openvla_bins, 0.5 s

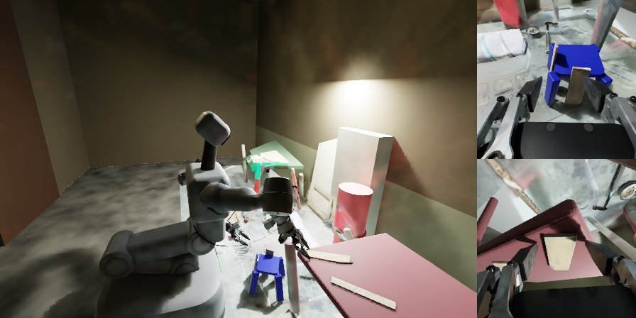R 332 445 1041, 61 79 8, 23 -28 93, 71. L 60 532 1406, 81 58 -6, -24 24 -94, 61. Camera 1161, 0 -96 -29

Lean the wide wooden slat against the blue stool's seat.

130 125 129 128 128 126 177 128 128 128 128 128 128 157
